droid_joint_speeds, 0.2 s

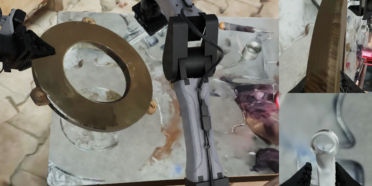R joints 7 153 141 -64 11 63, 563 -190 19, 25 -16 -96, -83 -55 -13, 29. L joints 0 99 59 -19 49 -25, 377 98 116, 32 -77 -56, 1 -58 81, 31. Camera -119 2 719, 53 -16 -83, -9 -99 14

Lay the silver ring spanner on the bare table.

[-0.23, -0.15, -0.19, 0.06, -0.06, -0.36, 0.81, 0.00, 0.00, 0.00, 0.00, 0.00, 0.00, 1.00]
